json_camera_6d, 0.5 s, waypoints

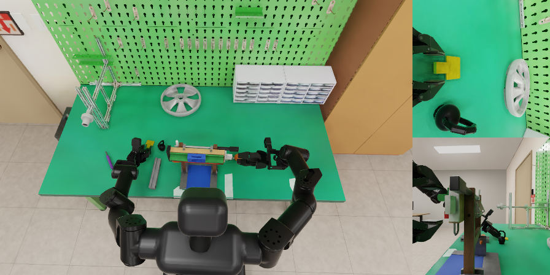R 173 111 1328, -100 -5 4, 1 54 84, 53. L -383 66 1631, 20 -39 90, 97 20 -13, 44. Camera 1428, 0 -54 -84
{"right": {"position": [0.173, 0.111, 1.328], "rotation": [0.067, -0.840, 0.538, 0.006, 0.539, 0.842], "gripper": 0.053}, "left": {"position": [-0.383, 0.066, 1.631], "rotation": [0.128, -0.898, -0.421, 0.972, 0.198, -0.127], "gripper": 0.044}}

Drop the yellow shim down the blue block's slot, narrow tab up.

{"right": {"position": [0.172, 0.112, 1.327], "rotation": [0.072, -0.840, 0.537, 0.006, 0.539, 0.842], "gripper": 0.054}, "left": {"position": [-0.379, 0.058, 1.638], "rotation": [0.124, -0.898, -0.422, 0.973, 0.194, -0.127], "gripper": 0.009}}
